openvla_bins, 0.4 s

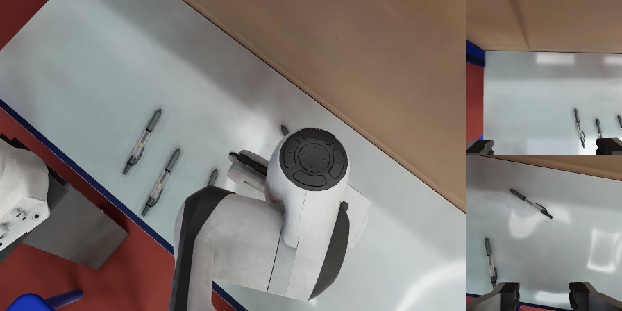R 86 75 856, 2 26 97, 86 48 -15, 40. L -204 -280 860, 1 26 96, 78 60 -17, 78. Camera 1063, 0 -27 -96

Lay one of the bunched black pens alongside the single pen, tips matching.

95 125 158 128 126 119 131 128 128 128 128 128 128 255
